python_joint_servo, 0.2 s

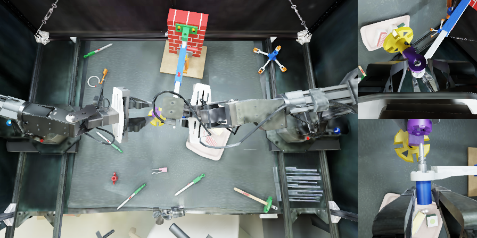R joints 8 -3 4 -19 62 19, -6 -27 269, 22 48 -85, 97 -12 19, 18. L joints -15 -19 32 -129 -42 -21, 3 62 266, 32 -75 -58, 79 -12 60, 30. Camera -165 -10 877, 23 -1 -97, -1 -100 1
right.servo_j([0.144, -0.059, 0.078, -0.340, 1.081, 0.327])
right.gripper.move(0.018)
left.servo_j([-0.270, -0.337, 0.563, -2.252, -0.739, -0.364])
left.gripper.move(0.030)

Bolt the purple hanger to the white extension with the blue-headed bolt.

right.gripper.move(0.000)
left.servo_j([-0.294, -0.296, 0.517, -2.199, -0.775, -0.442])
left.gripper.move(0.000)
